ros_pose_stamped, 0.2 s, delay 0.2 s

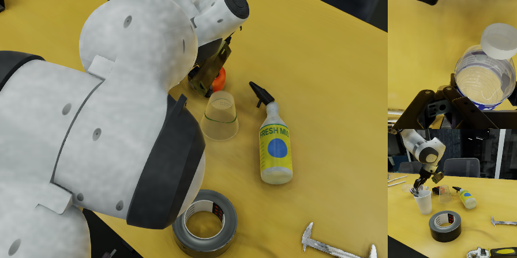R 531 368 65, -20 58 -79, -95 -32 0, 60. Camera 124 -171 796, 41 38 -83, 69 -73 0
pose: {position: {x: 0.5312, y: 0.3682, z: 0.0647}, orientation: {x: -0.769, y: 0.551, z: 0.264, w: 0.187}}
gripper: {position: 0.0602}

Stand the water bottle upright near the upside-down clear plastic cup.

pose: {position: {x: 0.5295, y: 0.3618, z: 0.0783}, orientation: {x: -0.783, y: 0.565, z: 0.211, w: 0.150}}
gripper: {position: 0.0195}
